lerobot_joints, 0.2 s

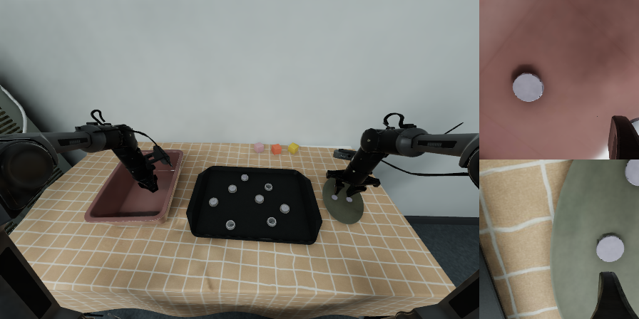R joints -6 107 -68 -1 52 11, 350 -340 55, 4 -2 -100, -27 -96 1, 32. L joints 6 112 -76 -4 55 54, 381 309 51, 6 -5 -100, -75 -66 -1, 18. Camera -2 13 534, 73 -1 -68, -1 -100 0
{"right_j1.pos": -6.5, "right_j2.pos": 106.8, "right_j3.pos": -67.9, "right_j4.pos": -0.7, "right_j5.pos": 52.2, "right_j6.pos": 10.7, "right_grip.pos": 32, "left_j1.pos": 6.1, "left_j2.pos": 111.5, "left_j3.pos": -75.5, "left_j4.pos": -4.4, "left_j5.pos": 55.2, "left_j6.pos": 53.7, "left_grip.pos": 19}

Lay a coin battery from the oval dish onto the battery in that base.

{"right_j1.pos": -9.7, "right_j2.pos": 106.5, "right_j3.pos": -66.9, "right_j4.pos": -0.7, "right_j5.pos": 51.4, "right_j6.pos": 11.3, "right_grip.pos": 31, "left_j1.pos": 6.3, "left_j2.pos": 110.8, "left_j3.pos": -75.7, "left_j4.pos": -4.1, "left_j5.pos": 56.2, "left_j6.pos": 53.7, "left_grip.pos": 12}
